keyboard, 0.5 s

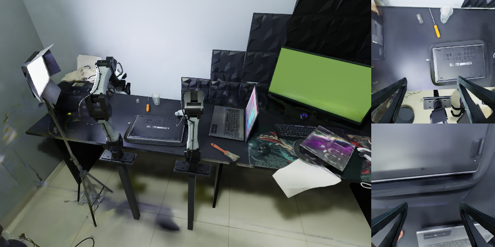R 36 898 1085, -1 99 11, 18 -11 98, 98. L -400 662 1109, 11 90 42, 98 -3 -18, 98. Camera 959, 0 64 77, 100 0 0

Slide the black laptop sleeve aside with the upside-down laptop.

R> f12 s8 k2
